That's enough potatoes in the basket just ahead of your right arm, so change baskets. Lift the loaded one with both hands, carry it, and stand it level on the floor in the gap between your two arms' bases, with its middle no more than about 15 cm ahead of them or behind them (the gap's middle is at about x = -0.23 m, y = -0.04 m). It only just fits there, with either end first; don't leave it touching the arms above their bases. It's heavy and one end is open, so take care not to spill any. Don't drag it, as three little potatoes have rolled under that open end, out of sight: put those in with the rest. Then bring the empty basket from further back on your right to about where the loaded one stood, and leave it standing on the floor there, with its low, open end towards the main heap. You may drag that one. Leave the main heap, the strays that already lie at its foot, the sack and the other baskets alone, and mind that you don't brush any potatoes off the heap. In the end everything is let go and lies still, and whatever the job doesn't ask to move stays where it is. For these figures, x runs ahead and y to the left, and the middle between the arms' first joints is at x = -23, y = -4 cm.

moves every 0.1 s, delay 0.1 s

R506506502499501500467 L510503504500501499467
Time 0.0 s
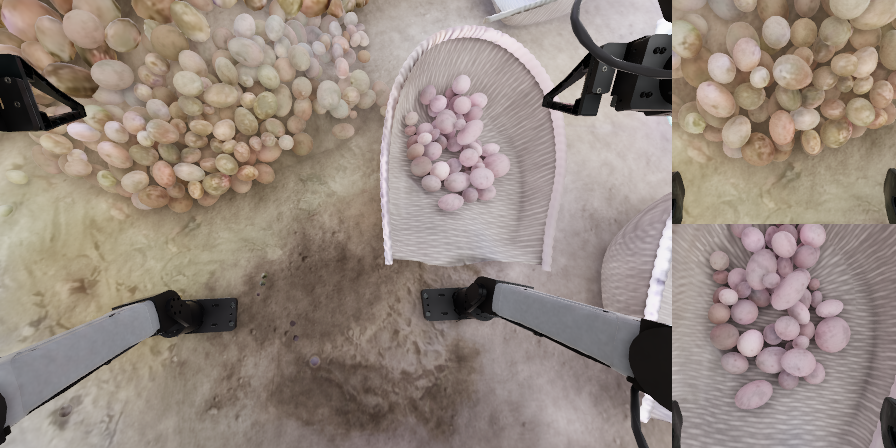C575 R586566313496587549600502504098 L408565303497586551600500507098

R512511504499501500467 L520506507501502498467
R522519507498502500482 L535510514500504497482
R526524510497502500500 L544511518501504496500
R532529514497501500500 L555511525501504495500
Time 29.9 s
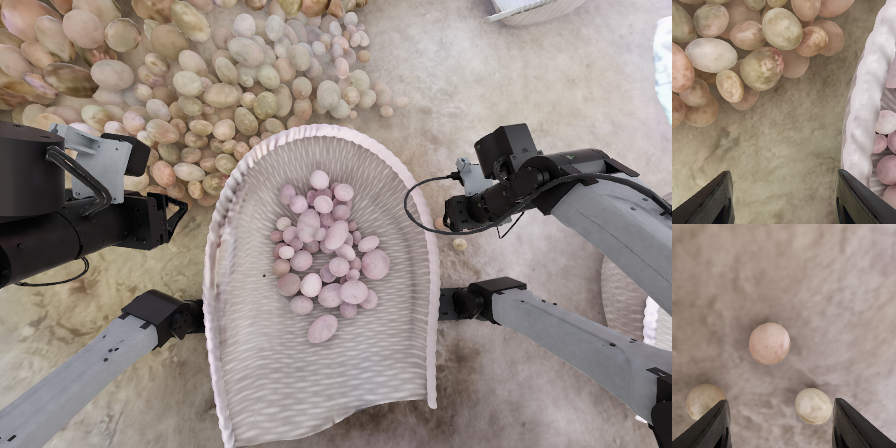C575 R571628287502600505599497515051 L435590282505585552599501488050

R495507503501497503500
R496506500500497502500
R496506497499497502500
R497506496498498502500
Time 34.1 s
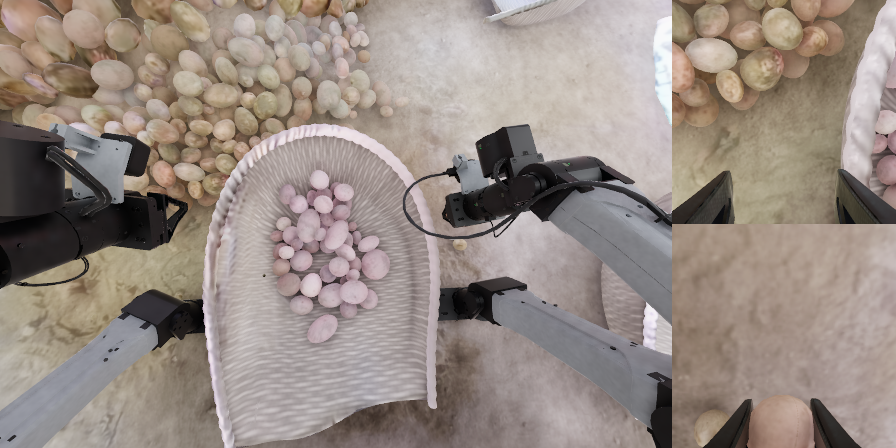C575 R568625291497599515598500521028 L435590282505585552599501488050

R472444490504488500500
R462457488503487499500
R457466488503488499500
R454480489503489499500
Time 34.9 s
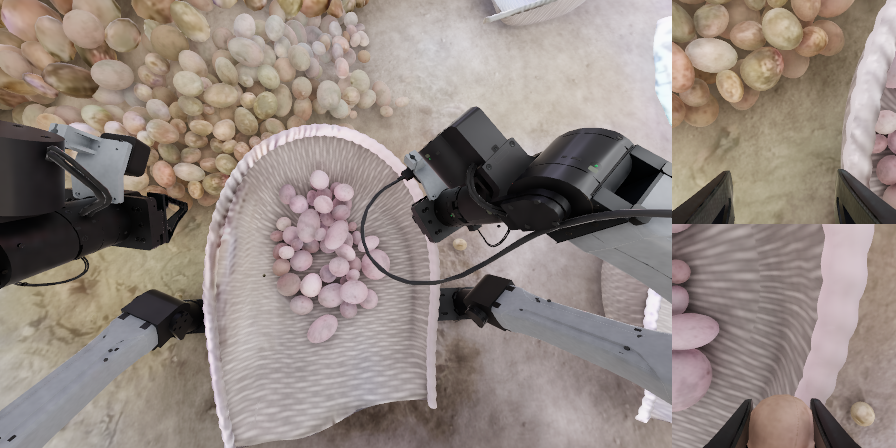C575 R541607282493598518583496556028 L435590282505585552599501488050

R459536509503501497500
R469547519502510497500
R476553525501516497500
R483552527501517499500
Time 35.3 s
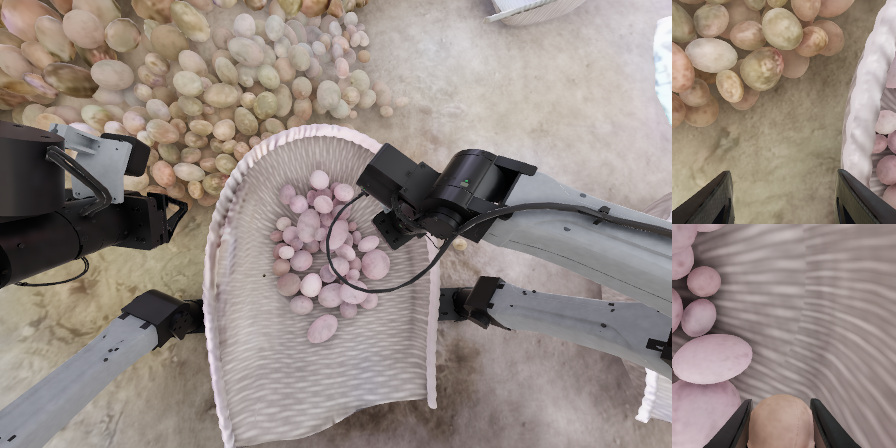C575 R530620282500599515582492557028 L435590282505585552599501488050

R488547526502516501500
R492534522504512503500
R493525518504508503500
R493514513504505503500
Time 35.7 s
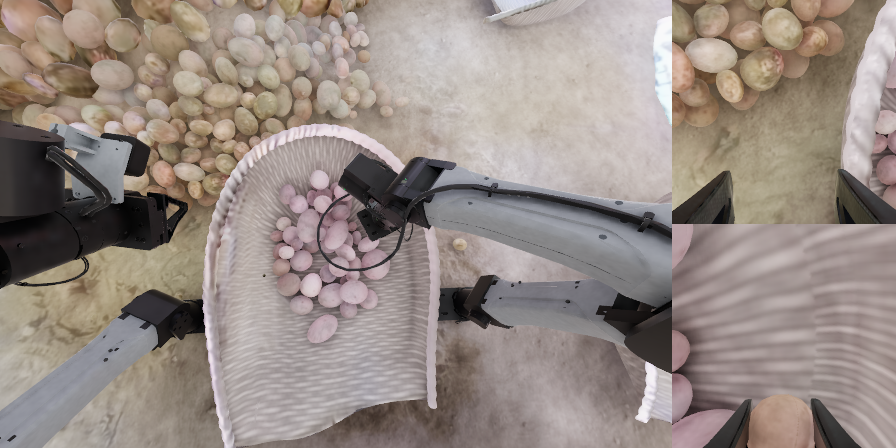C575 R528635287504599512588491547028 L435590282505585552599501488050

R495508510504503502500
R497505507503502501515
R499504506502502500515
R500503505502502500510
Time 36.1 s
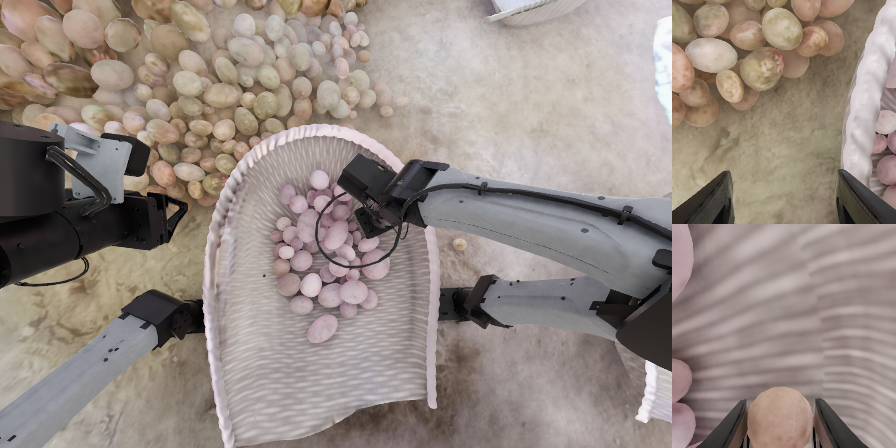C575 R527636289502599514589492545037 L435590282505585552599501488050

R501503505
R501503504
R501503503
R501502501
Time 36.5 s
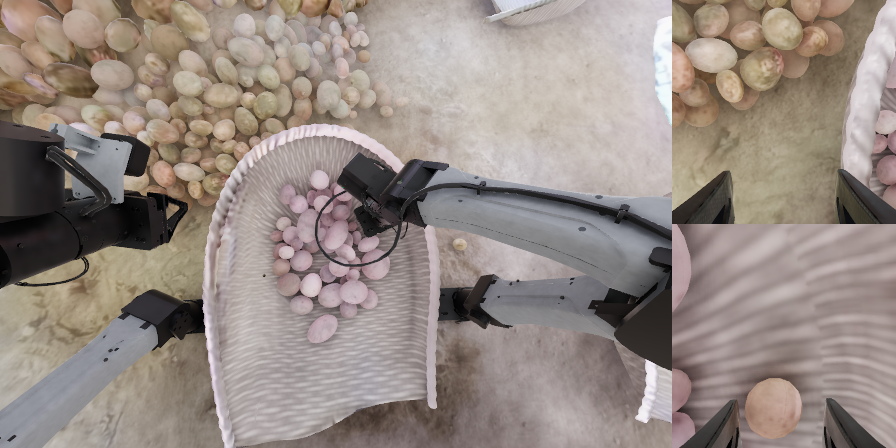C575 R526637290502599515589492544042 L435590282505585552599501488050

hold
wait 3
R500489497
R500479495500499500500
R501461489501496502500
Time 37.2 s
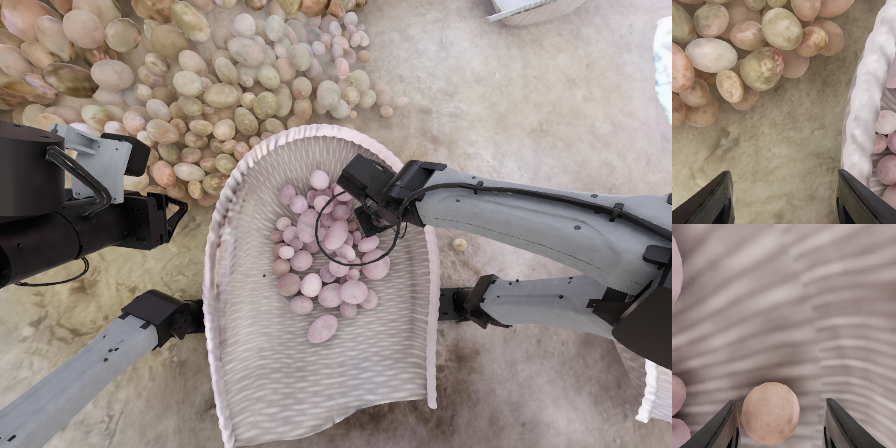C575 R527637290503599515590491543042 L435590282505585552599501488050

R501443486502493504500
R505431481503489506500
R512430476502486506500
R525441475499488504510
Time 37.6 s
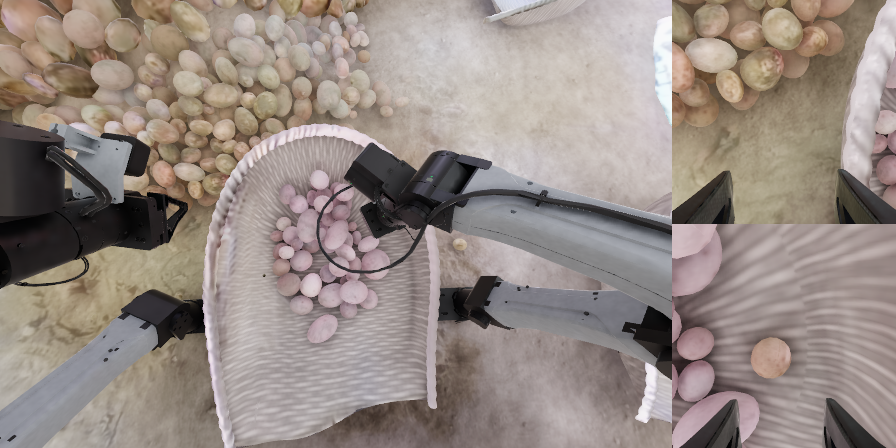C575 R528622287497598520588493547042 L435590282505585552599501488050

R533452476497490503510
R544465481495495502506
R552472487494499501500
R559484489493503500500
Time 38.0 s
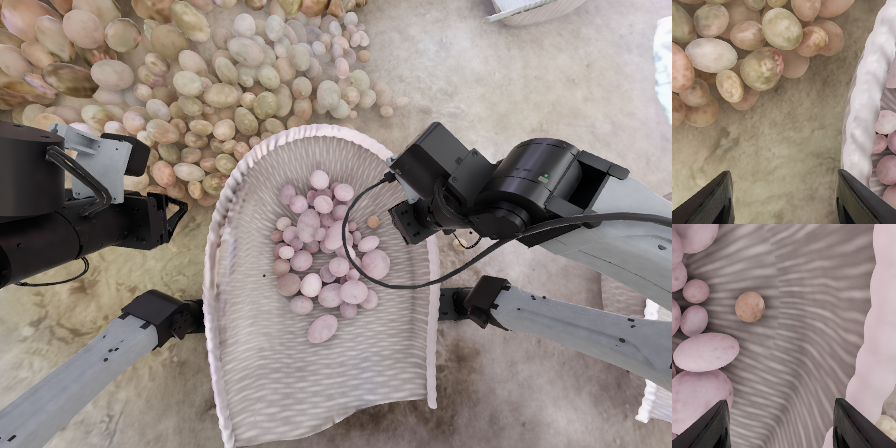C575 R539608283492598521587496550052 L435590282505585552599501488050

R561494489492504498500
R562511485491504497500
R561525481489504495500
R555537478487502497500
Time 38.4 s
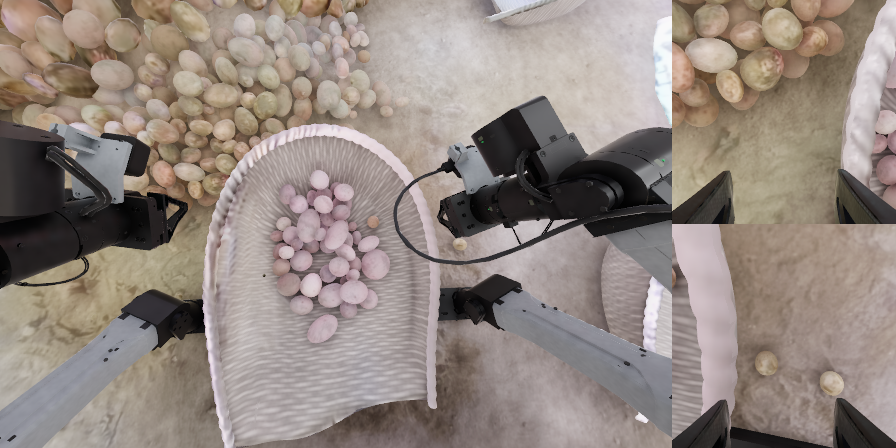C575 R561607283498599517593495536052 L435590282505585552599501488050

R547542478487501499500
R532544483490498502500
R520542489494495504500
R507533498499493504500
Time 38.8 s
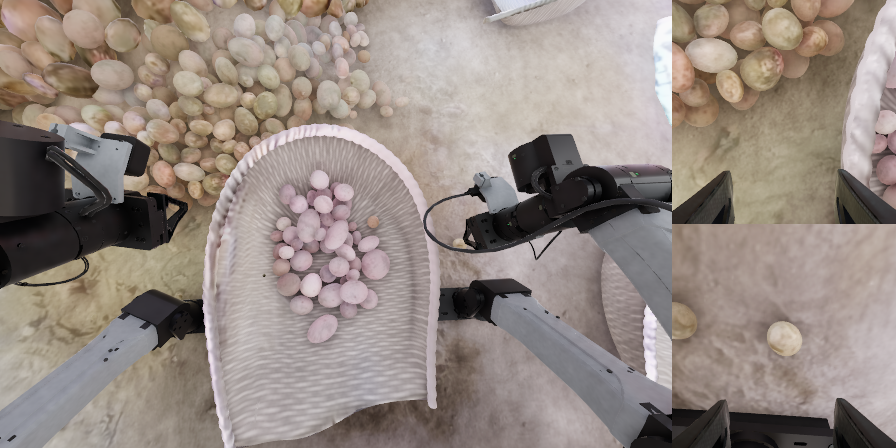C575 R579622275504600499597496525052 L435590282505585552599501488050

R501526504502493504500
R496514508503494504500
R495505508504496504500
R494500507503497504500
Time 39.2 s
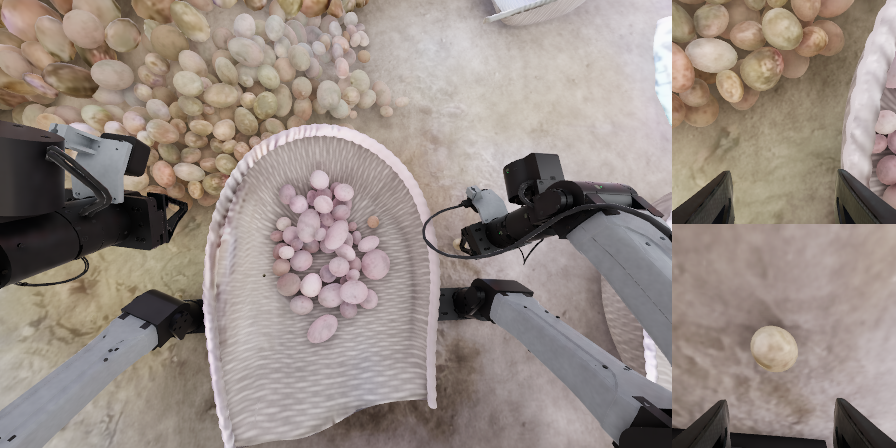C575 R581631274504600497596497529052 L435590282505585552599501488050

R494499504502497504500
R494499502501497504500
R494499501501498504500
R495499500501498503500
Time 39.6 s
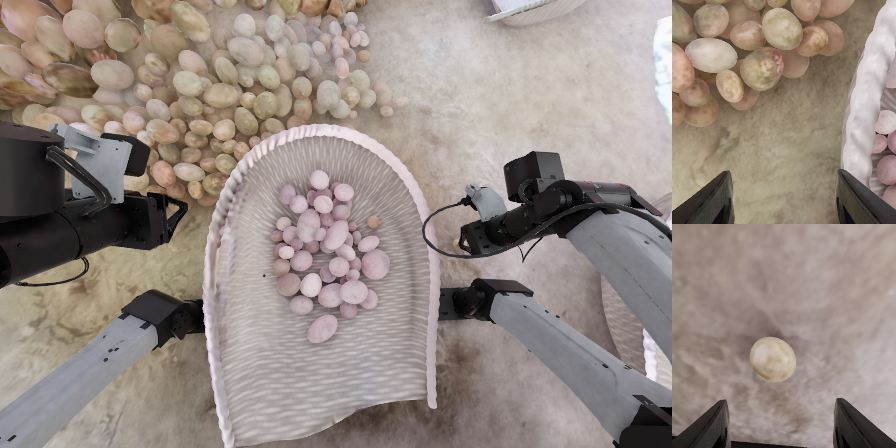C575 R581631275503600499595498530052 L435590282505585552599501488050

R497499500
R498499500
hold
hold
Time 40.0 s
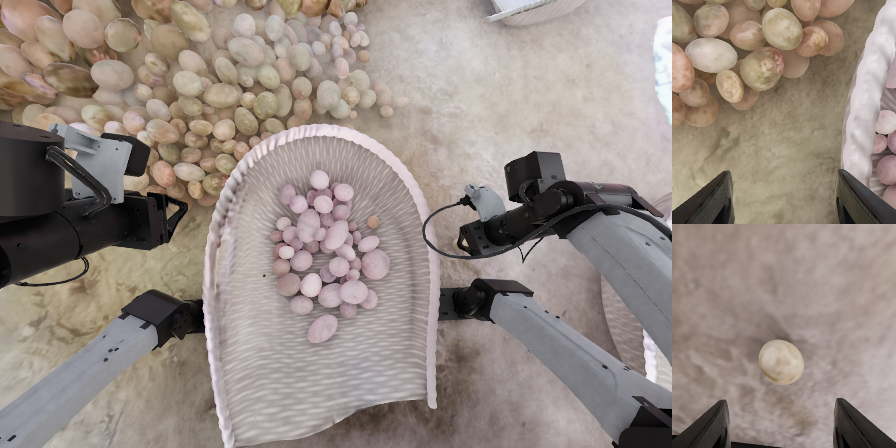C575 R580631275500600500595500531052 L435590282505585552599501488050

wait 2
R501509499
R501518499
R501528499
R502533502
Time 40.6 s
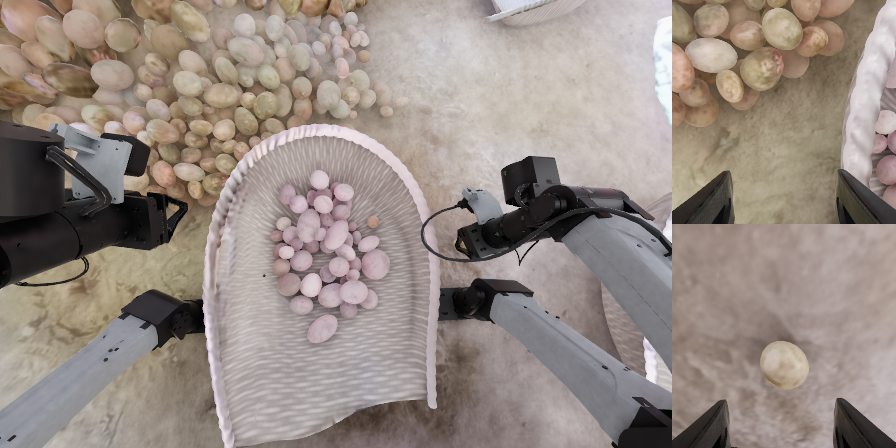C575 R580634274500600498595500532052 L435590282505585552599501488050

R502529506502501500495
R502523509503501500495
R502512511504500499490
R501506510504500499491
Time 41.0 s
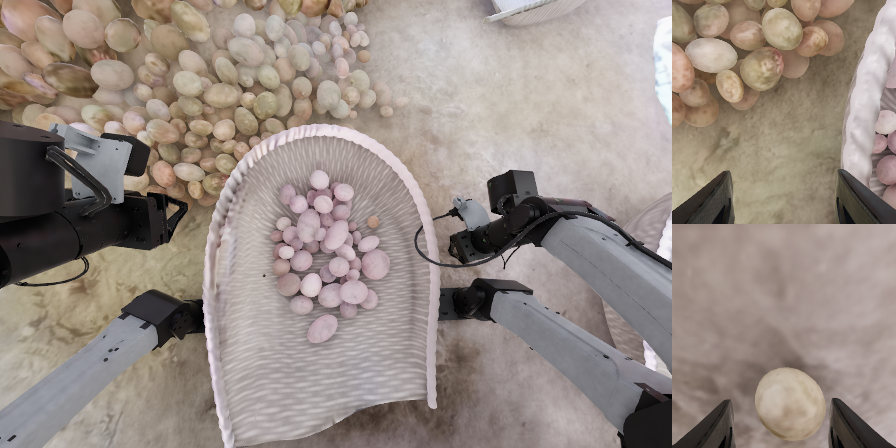C575 R580643273500600497595501531046 L435590282505585552599501488050

R501502507503500500494
R501501504
R501501502
R500501501
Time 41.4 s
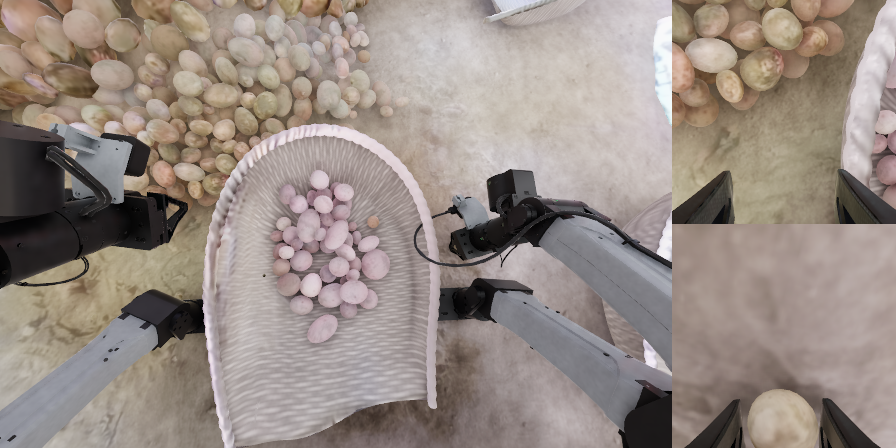C575 R580644275500600500595500531039 L435590282505585552599501488050

R500501500
R500501500499500500495
R500501499499500500495
R500501499499500500490
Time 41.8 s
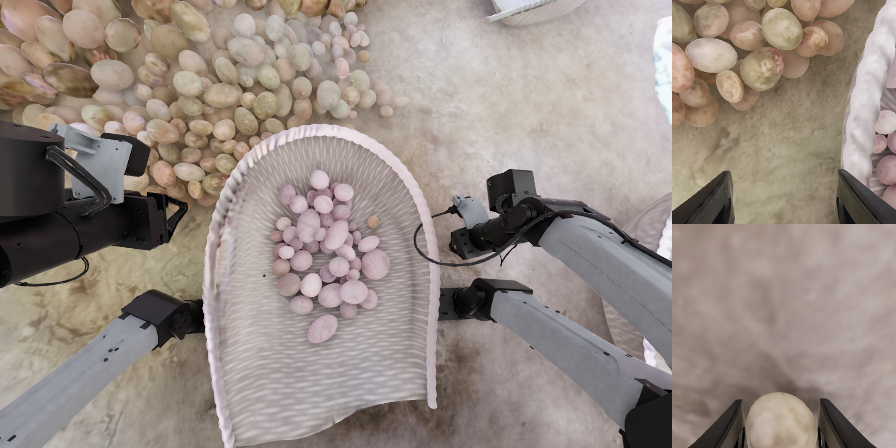C575 R580644275500600499595500531036 L435590282505585552599501488050

R500500500500500500490
R500500500500500500490
R500500500500500500490
R500500500500500500495
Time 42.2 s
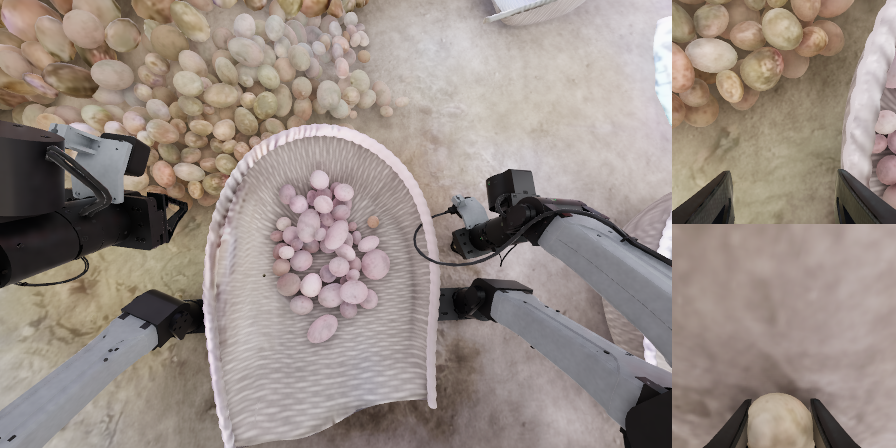C575 R580644275500600499595500531028 L435590282505585552599501488050

R500500500500500500495
R500500500500500500495
R500500500500500500505
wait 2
R500489500
R499479501501500499500
R494460504503498499500
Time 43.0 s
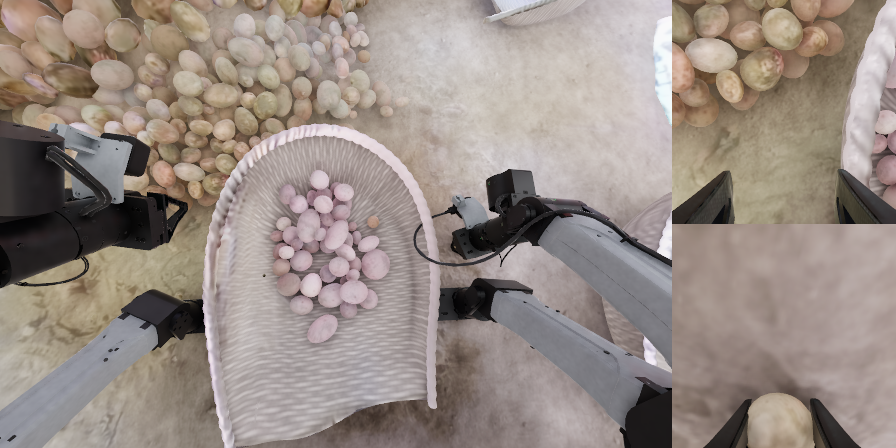C575 R580643274500600499595500531028 L435590282505585552599501488050

R490445508505497499500
R479436510507494500500
R472434508508493500500
R462438506509491502500
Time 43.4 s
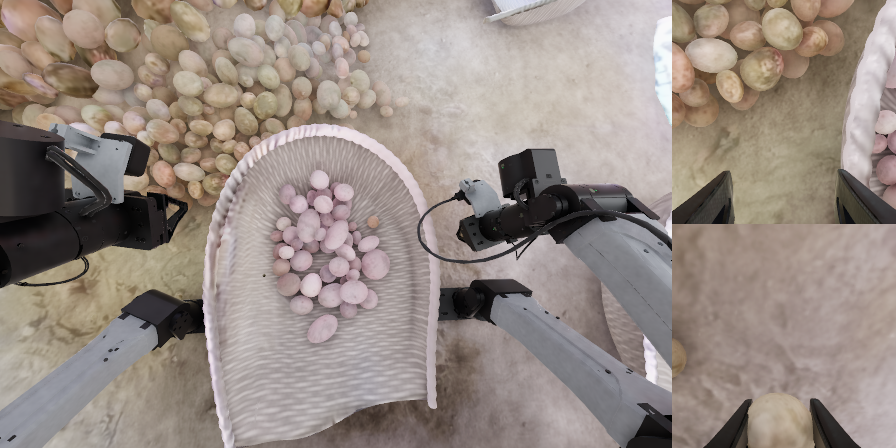C575 R575627280499600510592497538028 L435590282505585552599501488050

R457441506509492503500
R452451506509492504500
R449458507509492505500
R447474506508492503500
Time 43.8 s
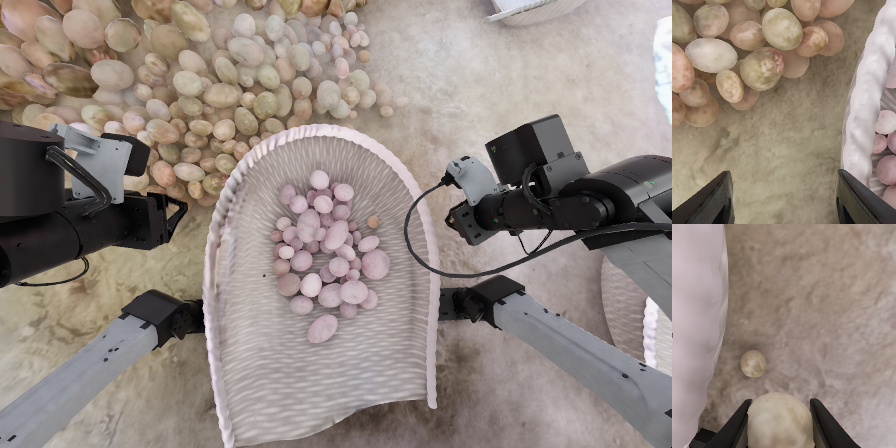C575 R559610283491598520584497554028 L435590282505585552599501488050

R446485508509492502500
R445500511509494500500
R443508516510495500500
R447517524510501501500
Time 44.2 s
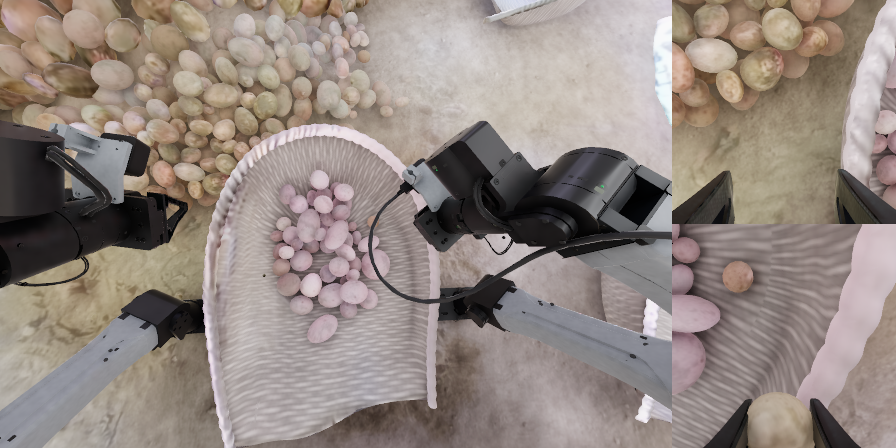C575 R542609281489597520574495567028 L435590282505585552599501488050

R451523529510505502500
R461534535508512503500
R468544537506515502500
R478546534505515502500
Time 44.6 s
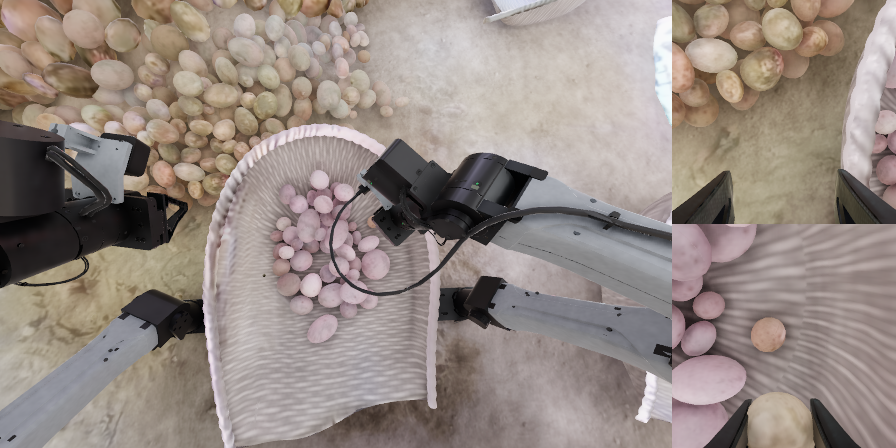C575 R529620286492597522575491566028 L435590282505585552599501488050

R483541531505513503500
R487526526507510505500
R489517523507507505500
R491507517507505504500
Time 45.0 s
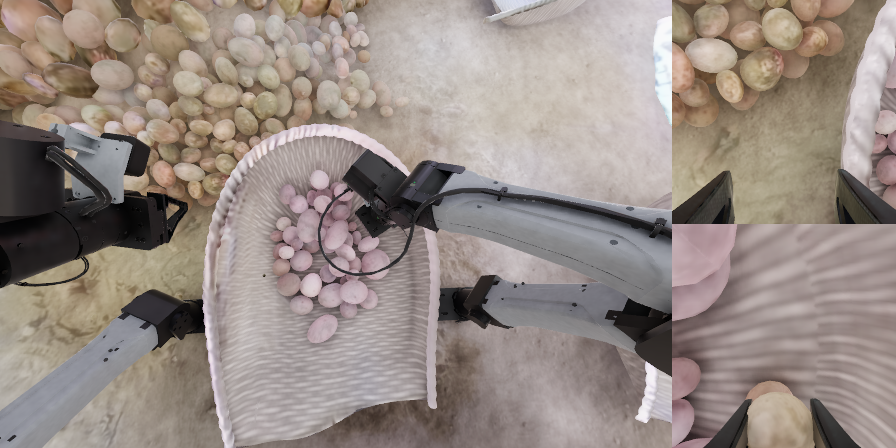C575 R525634292495598521581491558028 L435590282505585552599501488050

R494502514505503503500
R497499510505503501515
R499499508504503500515
R499499506503502500510
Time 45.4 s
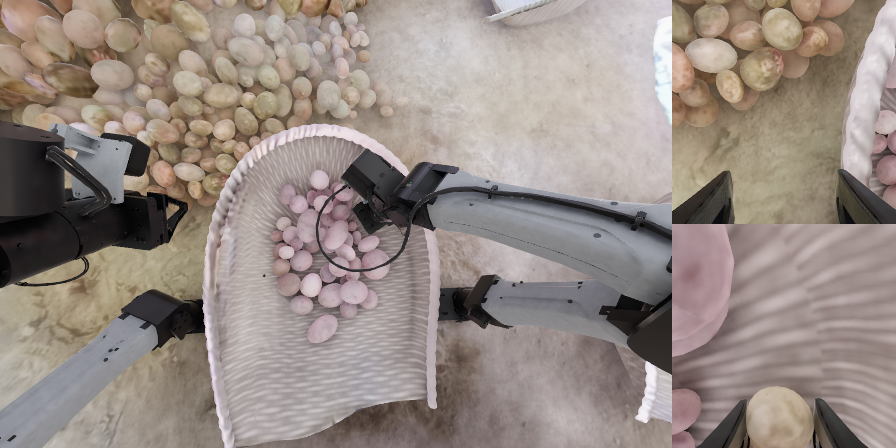C575 R523636294493597524582492557037 L435590282505585552599501488050

R500499506503502500500
R500500505503502500500
R500500504
R500500503
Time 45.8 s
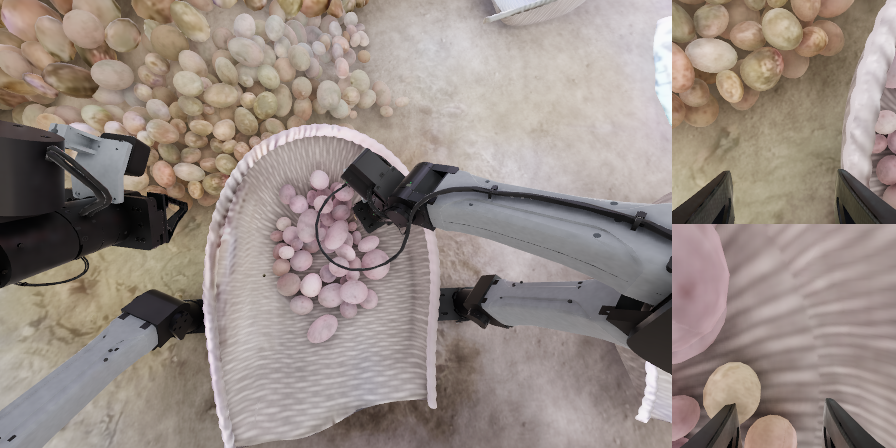C575 R523635295493596525583492555042 L435590282505585552599501488050

R500500502
hold
hold
hold
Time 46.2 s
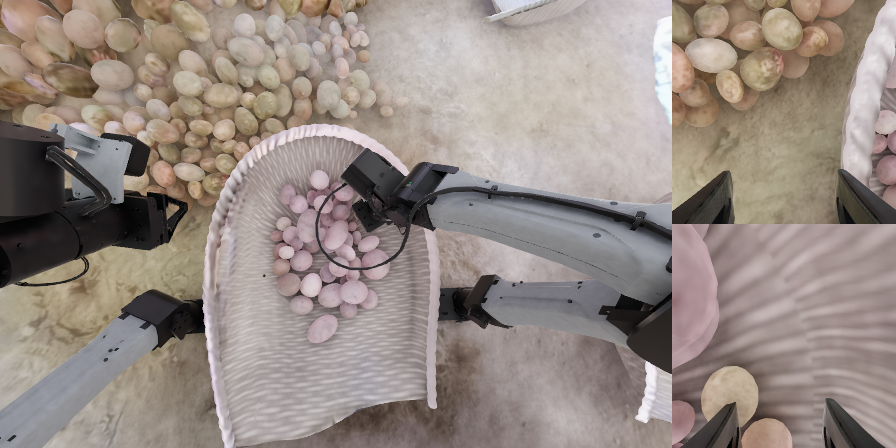C575 R524635296493596527583491554042 L435590282505585552599501488050

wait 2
R500491496499500500505
R501481493499500501505
R503465485498502503500
R504449479498503505500
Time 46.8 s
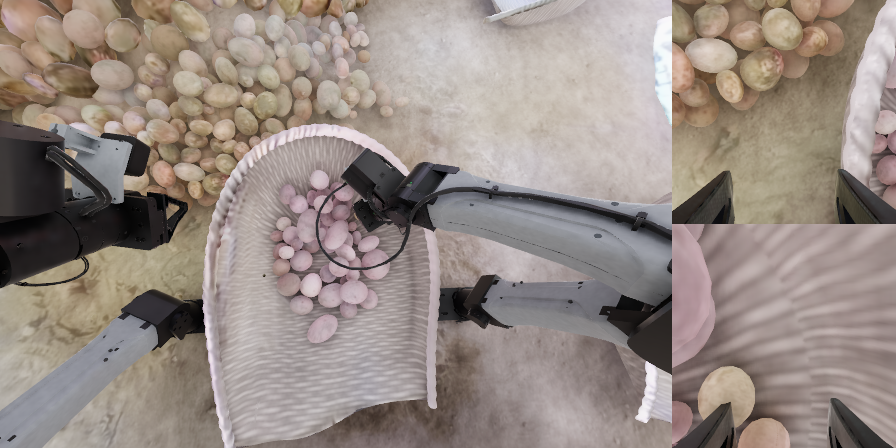C575 R524634296494596527584490553046 L435590282505585552599501488050

R508436472496509510500
R515433466492514512500
R526443466487521512506
R534453467483526512506
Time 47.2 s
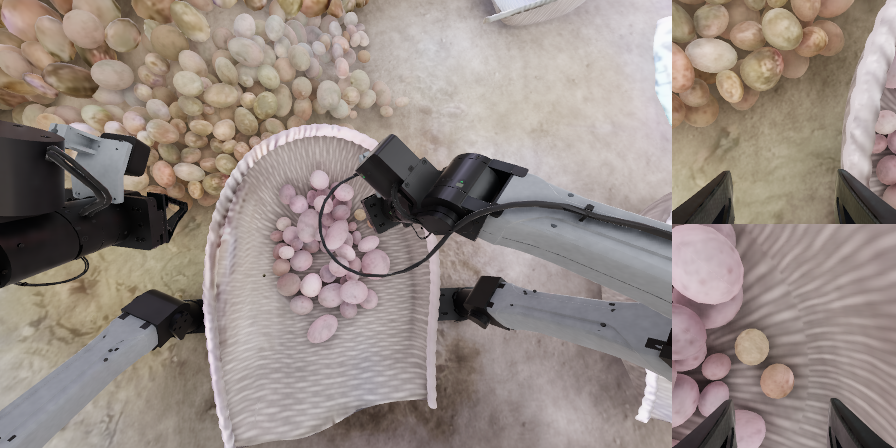C575 R526617290486595529589500546048 L435590282505585552599501488050

R544466473479534512500
R550471477477540512500
R552479479476543512500
R551485479477545512500
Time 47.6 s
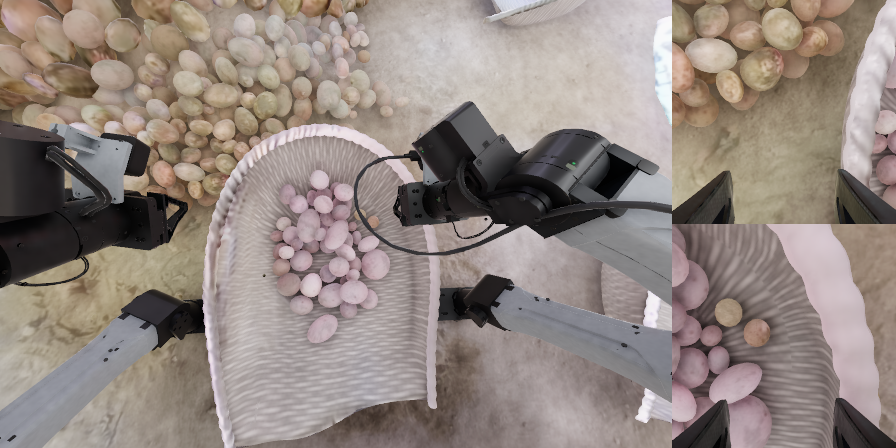C575 R539607287483596520598516509052 L435590282505585552599501488050

R550496478477545511500
R547504477477545510500
R539517474475542509500
R531526473473540510500
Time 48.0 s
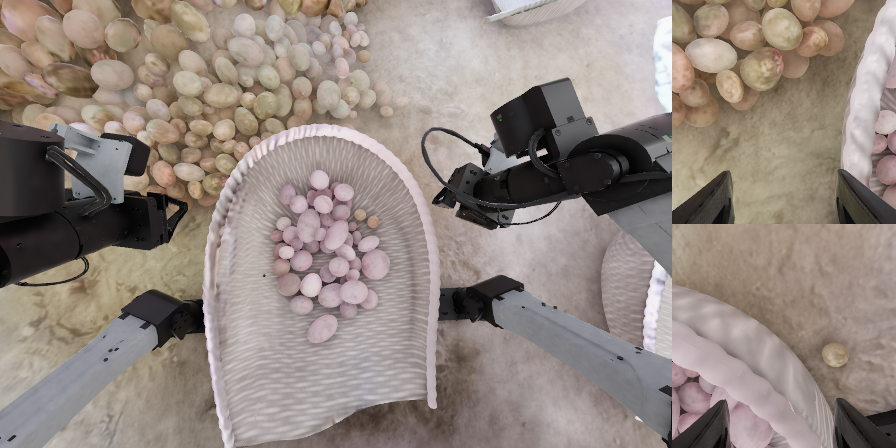C575 R557606287482598513587522455052 L435590282505585552599501488050

R518533473471536512500
R509537476471534513500
R497539478474528514500
R489538483479524513500
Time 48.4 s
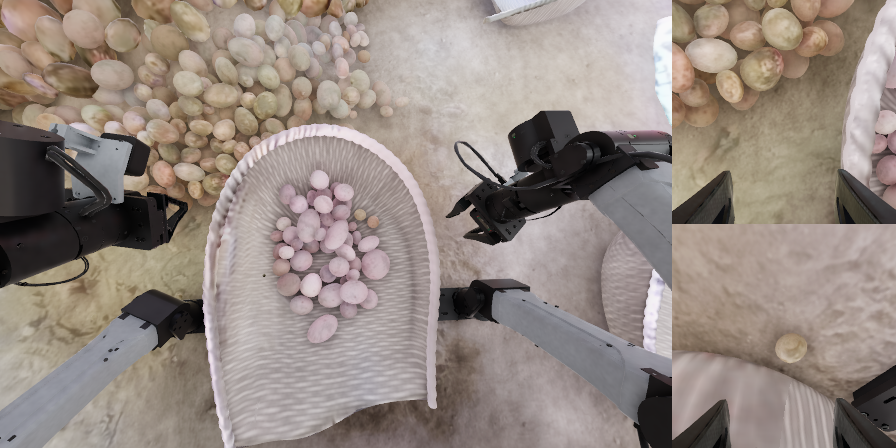C575 R566619281477597493559508420052 L435590282505585552599501488050

R485529489487516511500
R484521494493510509500
R488508498498506506500
R491500499499503505500
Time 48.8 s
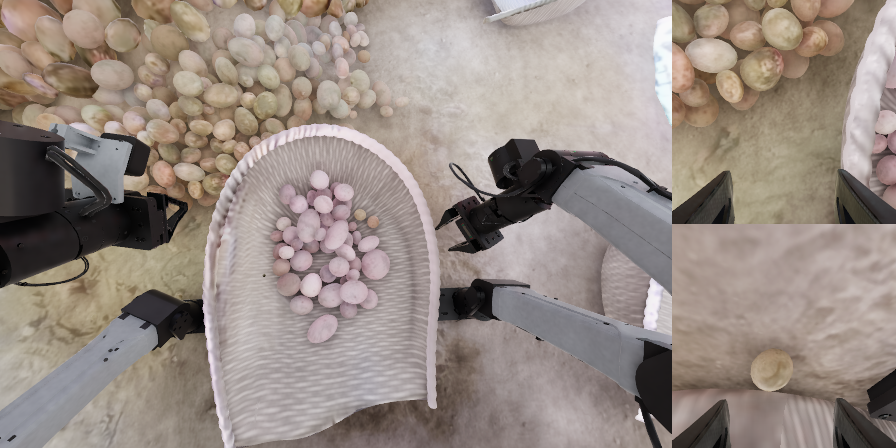C575 R565631277468593483545500411052 L435590282505585552599501488050

R493496497498502504500
R493495495497501504500
R494495493497501504500
R494494493497500504500
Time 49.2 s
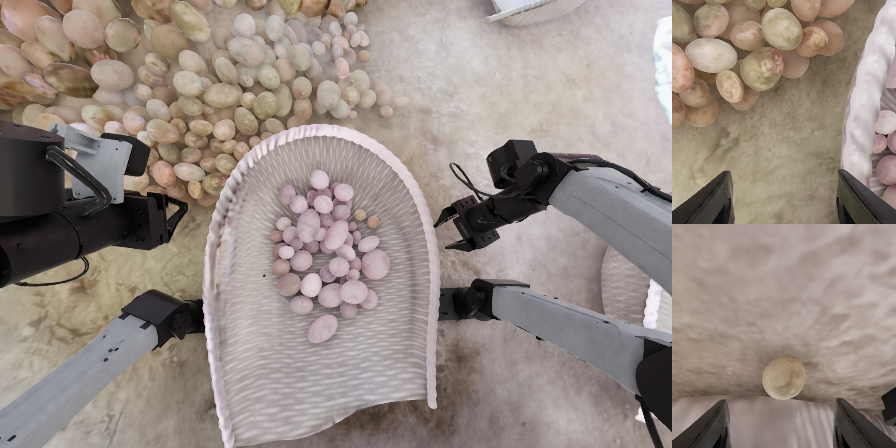C575 R564632279467593486543501410052 L435590282505585552599501488050

R495494492497500503500
R496495493497500502500
R498496494
R499497497
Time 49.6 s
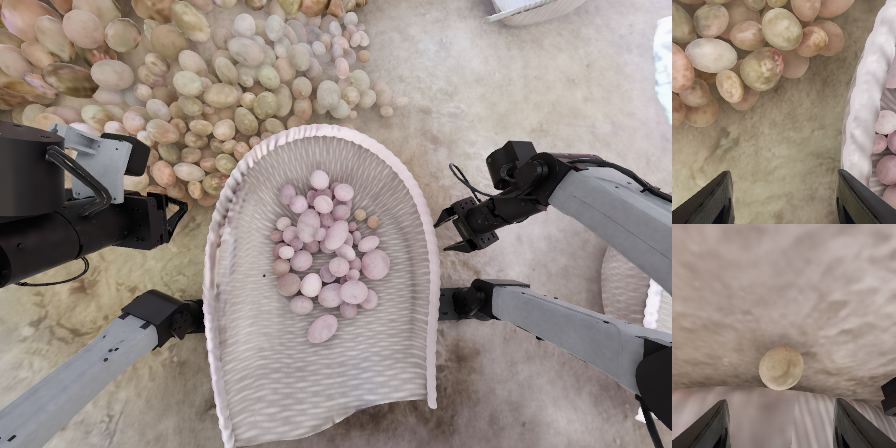C575 R563631278464592484542500409052 L435590282505585552599501488050

R500498499
hold
hold
hold
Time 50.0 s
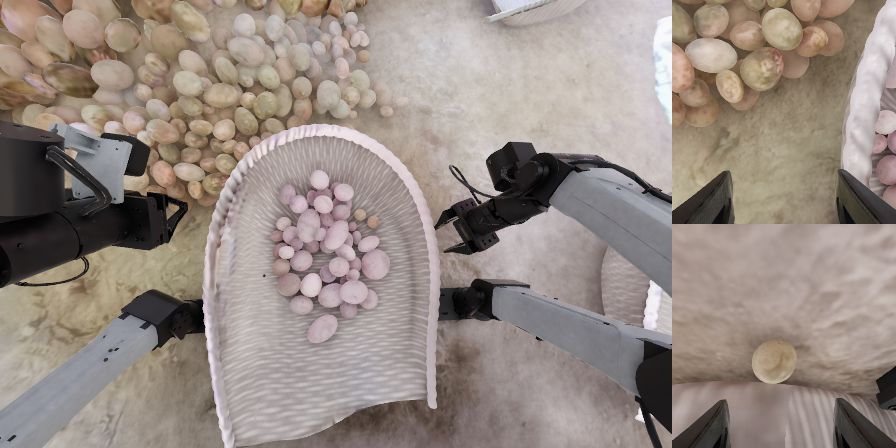C575 R563631277464592483542500409052 L435590282505585552599501488050

R500499502
R500499502
R500499502
R501500502
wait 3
R496508500
R492517499
R488527497
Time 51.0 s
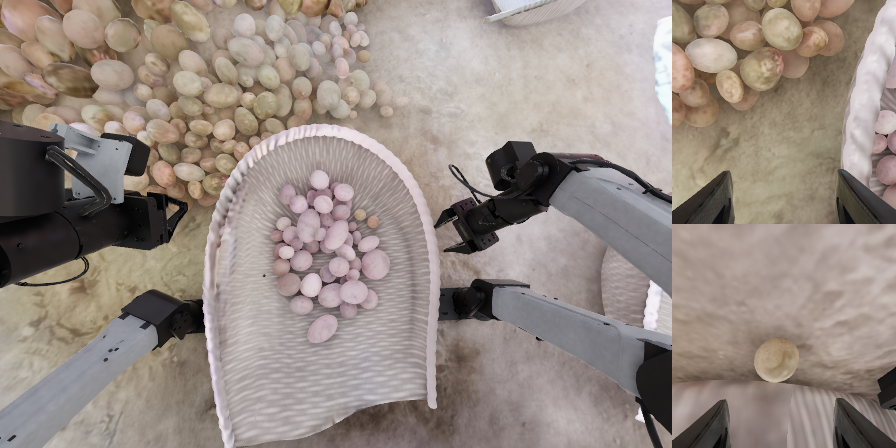C575 R562631277464592483543500410052 L435590282505585552599501488050

R487535494
R488533496500501501495
R490528500501502501495
R493518503502502501490
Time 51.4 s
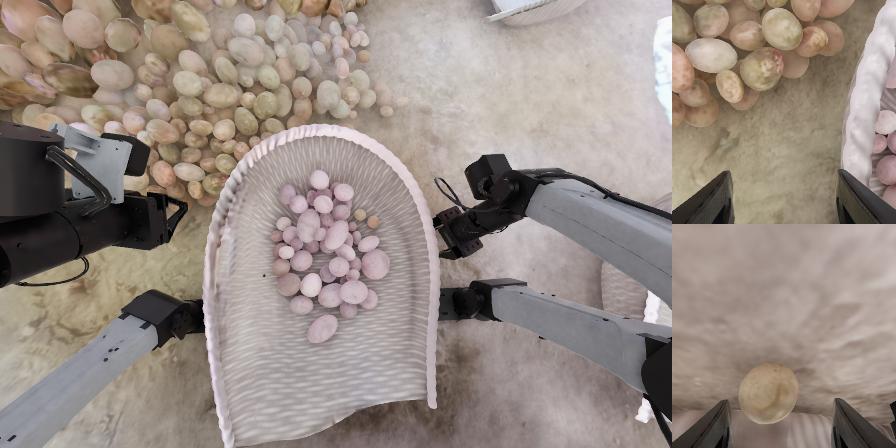C575 R559639274465592481544498410049 L435590282505585552599501488050

R496512503502502501491
R498507501501501501494
R498506498
R499506496
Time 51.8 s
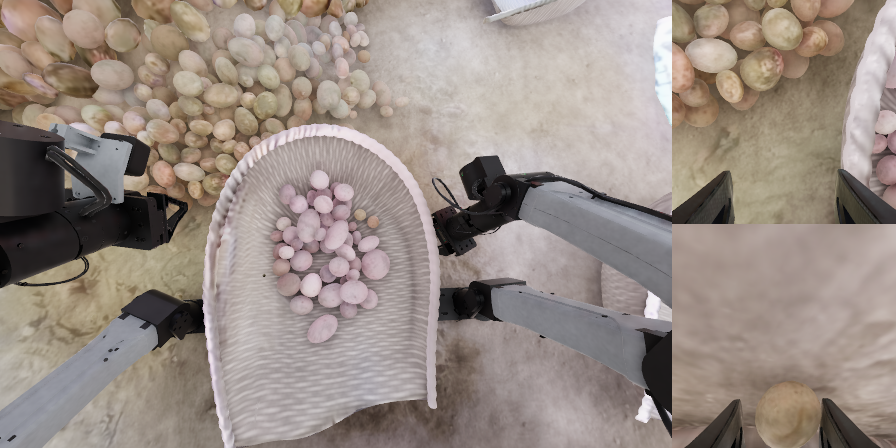C575 R558641276465592484543501410039 L435590282505585552599501488050

R499506495
R499505496
R499503498499500501495
R499501499500500500495
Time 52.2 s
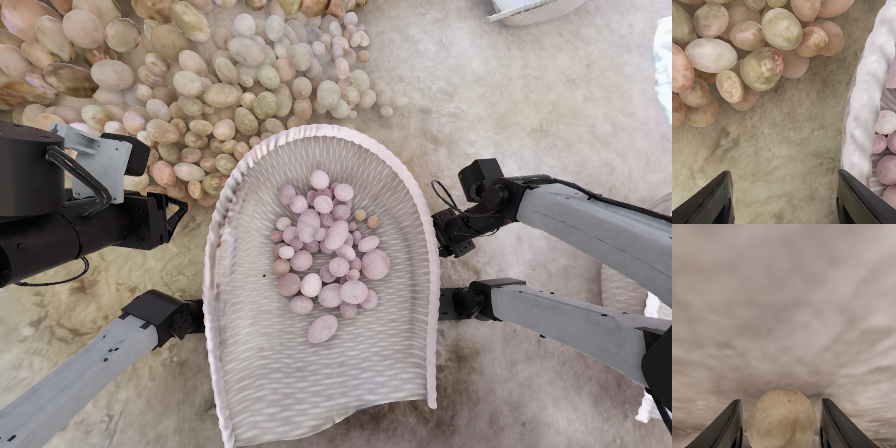C575 R557642275464592483543500410038 L435590282505585552599501488050

R500501499500500500490
R500500499500500500490
R500500500500500500490
R500500500500500500490
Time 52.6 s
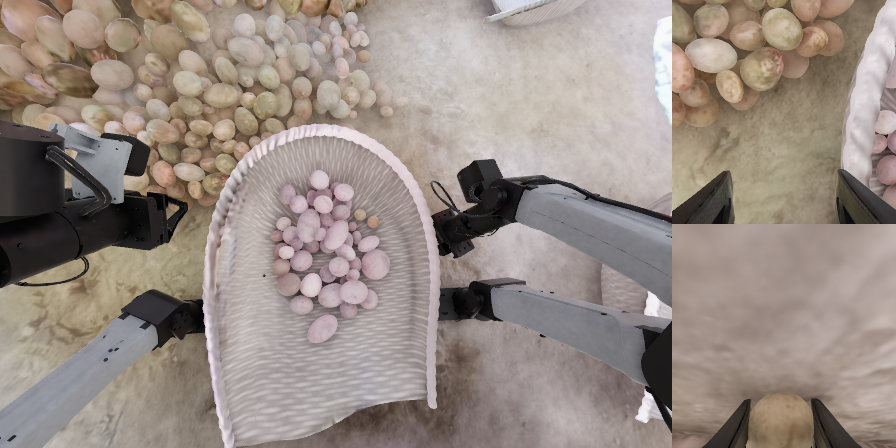C575 R557643275464592483543500410028 L435590282505585552599501488050

R501500500500500500495
R500500500500500500495
R500500500500500500495
R500500500500500500505
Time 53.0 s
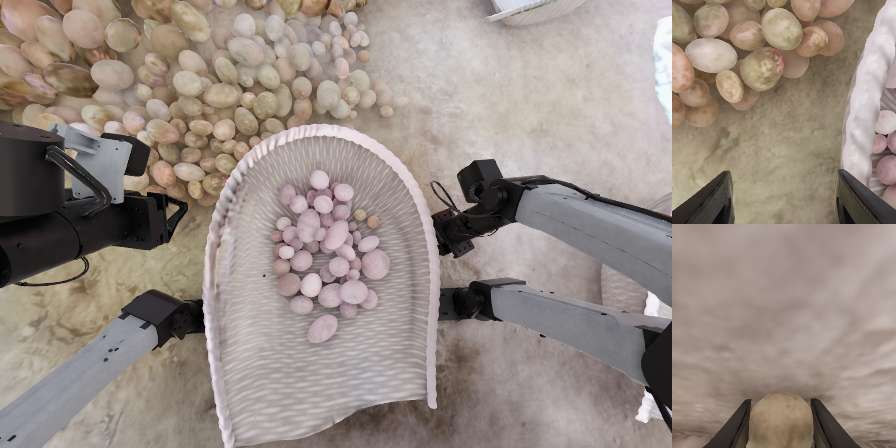C575 R557643275464592483543500410028 L435590282505585552599501488050

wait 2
R504490502
R508481504
R514464507502498498500
R519451511504496496500
R520441509506489492500
R520438504506484489500
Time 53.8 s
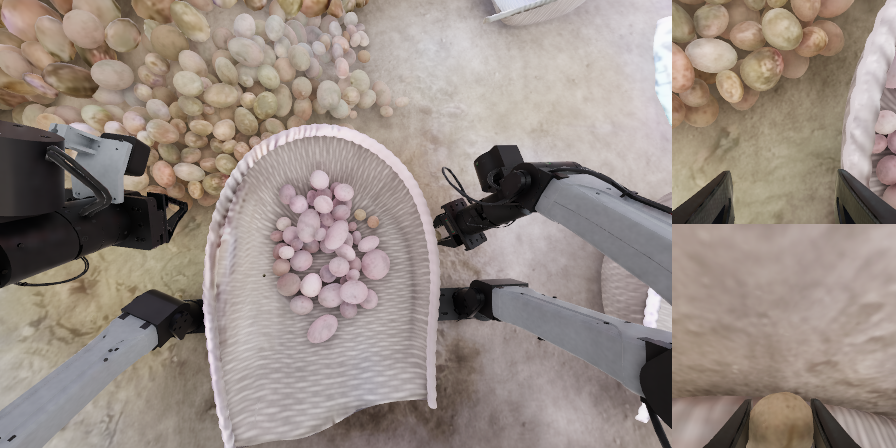C575 R560633280464593488543505410028 L435590282505585552599501488050

R512443497507478487500
R504449492507473487500
R491457487507466487500
R483461488508462487500
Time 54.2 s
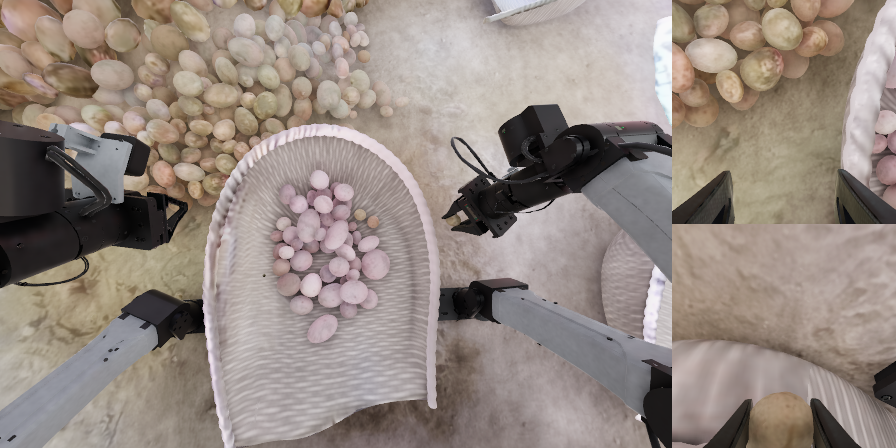C575 R561615283475597494561511422028 L435590282505585552599501488050

R474470489509457486500
R469476490511454486500
R465491492511453484500
R464502496512454483500
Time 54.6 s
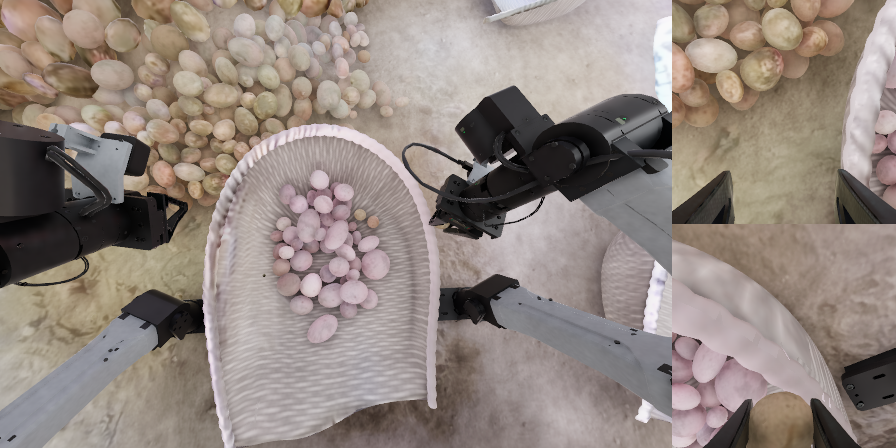C575 R549606278488599494592509461028 L435590282505585552599501488050

R464515502512456482500
R462521509514458484500
R465526520515464486500
R468528526514470488500
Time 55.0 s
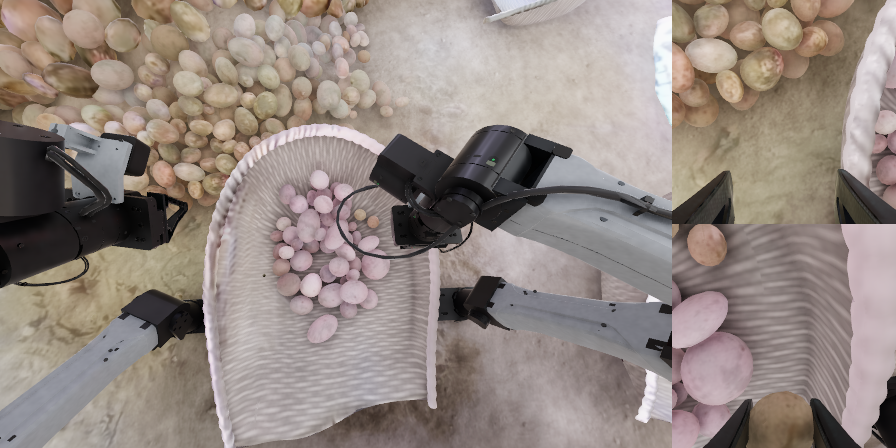C575 R537613273508600498599492509028 L435590282505585552599501488050

R478533535513479490500
R486538540512486490500
R495539538510492493500
R501539533508495495500
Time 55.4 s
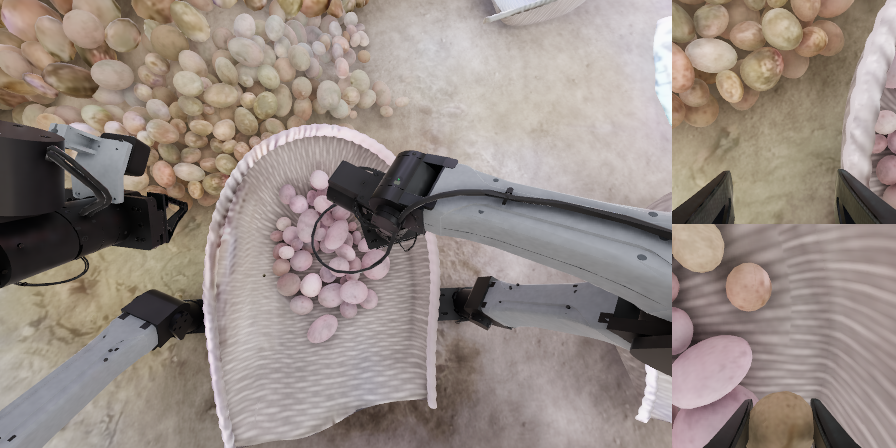C575 R531625279520598507593479529028 L435590282505585552599501488050

R504530527507497497500
R502521522507498499500
R499511516506498500500
R499505512505498500500
